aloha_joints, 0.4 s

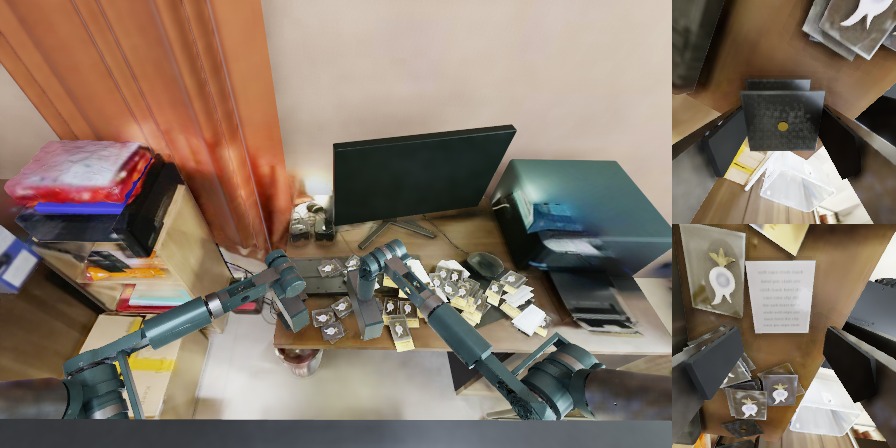R joints -69 100 59 -60 3 84 108, 455 -75 32, -1 -1 -100, -97 -25 1, 67. L joints -108 -97 148 -67 -12 83 -1, 470 119 32, 0 0 -100, -82 -57 0, 56. Torso joints 170. Base. Camera 108 -2 876, 63 0 -77, 0 -100 1
[-1.885, -1.691, 2.586, -1.176, -0.207, 1.449, -0.014, 0.70, -1.205, 1.747, 1.024, -1.051, 0.047, 1.466, 1.877, 0.83, 0.170, 0.000, 0.000, 0.000]

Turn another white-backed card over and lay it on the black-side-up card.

[-1.887, -1.694, 2.586, -1.170, -0.206, 1.447, -0.013, 0.64, -1.199, 1.743, 1.014, -1.047, 0.056, 1.456, 1.881, 0.82, 0.170, 0.000, 0.000, 0.000]
